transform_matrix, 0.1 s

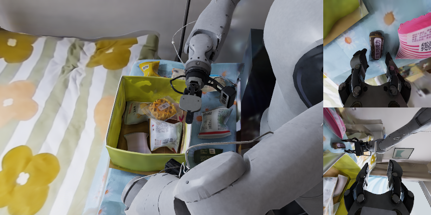R 284 81 250, 4 99 -11, 2 10 99, 54. L 312 248 19, -18 -36 -92, -89 46 0, 48. Camera 280 610 923, 10 -63 -77, -99 -15 0
right matrix: -0.999 0.022 0.038 0.284 0.040 0.105 0.994 0.081 0.018 0.994 -0.106 0.250; gripper: 0.054
left matrix: -0.418 -0.890 -0.182 0.312 -0.814 0.456 -0.360 0.248 0.403 -0.003 -0.915 0.019; gripper: 0.048

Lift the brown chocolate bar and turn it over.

right gripper: 0.053
left matrix: -0.418 -0.890 -0.180 0.312 -0.814 0.456 -0.360 0.248 0.403 -0.004 -0.915 0.019; gripper: 0.040
